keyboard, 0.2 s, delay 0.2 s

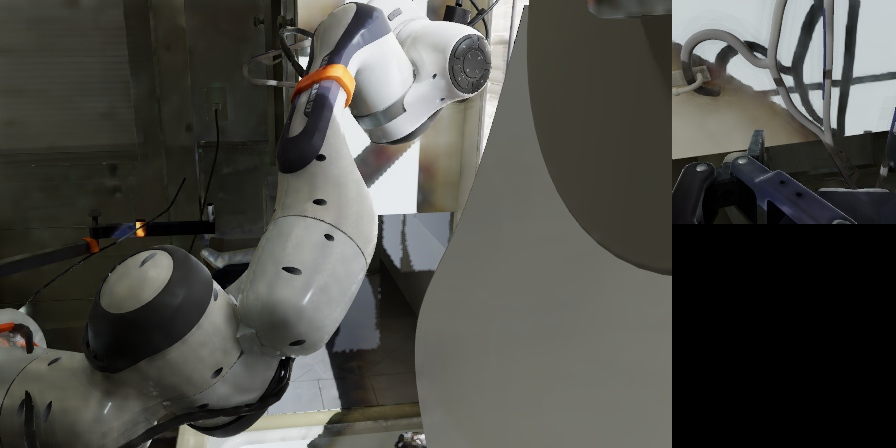R 35 4 1044, -36 -8 93, -21 98 0, 88. Camera 693, 0 30 95, 100 0 0

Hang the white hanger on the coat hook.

> a2 r1 s2 x1
